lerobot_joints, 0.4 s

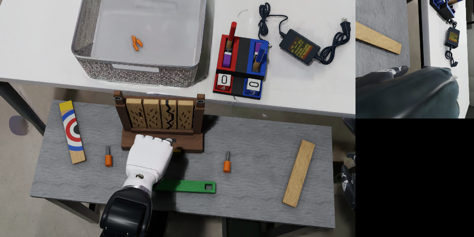R joints 9 -26 -2 -20 -61 4 -2, 398 -300 42, 74 38 -55, 62 -7 78, 22, tips -29 88 167, -31 134 176, -32 98 117, -51 101 113, -69 103 108. L joints -11 -2 -19 -35 96 10 -68, 372 95 39, 21 -10 -97, 96 -15 23, 38, tips -12 93 169, -14 149 179, 0 104 118, 20 108 119, 38 109 119. Camera 150 50 875, 36 3 -93, 8 -100 0
{"right_j1.pos": 8.6, "right_j2.pos": -25.6, "right_j3.pos": -1.8, "right_j4.pos": -20.2, "right_j5.pos": -61.3, "right_j6.pos": 4.2, "right_j7.pos": -2.2, "right_grip.pos": 23, "right_thumb_x.pos": -29.0, "right_thumb_y.pos": 87.6, "right_thumb_z.pos": 166.5, "right_index_x.pos": -31.1, "right_index_y.pos": 133.8, "right_index_z.pos": 175.9, "right_middle_x.pos": -32.5, "right_middle_y.pos": 97.8, "right_middle_z.pos": 116.8, "right_ring_x.pos": -51.2, "right_ring_y.pos": 100.5, "right_ring_z.pos": 112.9, "right_little_x.pos": -68.8, "right_little_y.pos": 102.9, "right_little_z.pos": 107.6, "left_j1.pos": -11.4, "left_j2.pos": -1.6, "left_j3.pos": -18.9, "left_j4.pos": -34.6, "left_j5.pos": 96.5, "left_j6.pos": 9.6, "left_j7.pos": -67.6, "left_grip.pos": 40, "left_thumb_x.pos": -12.4, "left_thumb_y.pos": 93.2, "left_thumb_z.pos": 169.3, "left_index_x.pos": -14.0, "left_index_y.pos": 148.5, "left_index_z.pos": 179.3, "left_middle_x.pos": 0.2, "left_middle_y.pos": 104.3, "left_middle_z.pos": 117.6, "left_ring_x.pos": 19.8, "left_ring_y.pos": 107.6, "left_ring_z.pos": 119.2, "left_little_x.pos": 37.6, "left_little_y.pos": 109.4, "left_little_z.pos": 119.4}

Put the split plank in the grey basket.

{"right_j1.pos": 8.6, "right_j2.pos": -25.6, "right_j3.pos": -1.8, "right_j4.pos": -20.2, "right_j5.pos": -61.3, "right_j6.pos": 4.2, "right_j7.pos": -2.2, "right_grip.pos": 30, "right_thumb_x.pos": -29.0, "right_thumb_y.pos": 88.4, "right_thumb_z.pos": 166.2, "right_index_x.pos": -31.1, "right_index_y.pos": 133.7, "right_index_z.pos": 175.8, "right_middle_x.pos": -32.5, "right_middle_y.pos": 97.8, "right_middle_z.pos": 116.8, "right_ring_x.pos": -51.2, "right_ring_y.pos": 100.5, "right_ring_z.pos": 112.9, "right_little_x.pos": -68.8, "right_little_y.pos": 102.9, "right_little_z.pos": 107.6, "left_j1.pos": -18.0, "left_j2.pos": -5.2, "left_j3.pos": -17.1, "left_j4.pos": -36.8, "left_j5.pos": 107.0, "left_j6.pos": 6.1, "left_j7.pos": -67.7, "left_grip.pos": 35, "left_thumb_x.pos": -12.4, "left_thumb_y.pos": 93.8, "left_thumb_z.pos": 169.2, "left_index_x.pos": -14.0, "left_index_y.pos": 147.6, "left_index_z.pos": 179.2, "left_middle_x.pos": 0.2, "left_middle_y.pos": 104.3, "left_middle_z.pos": 117.6, "left_ring_x.pos": 19.8, "left_ring_y.pos": 107.6, "left_ring_z.pos": 119.2, "left_little_x.pos": 37.6, "left_little_y.pos": 109.4, "left_little_z.pos": 119.4}
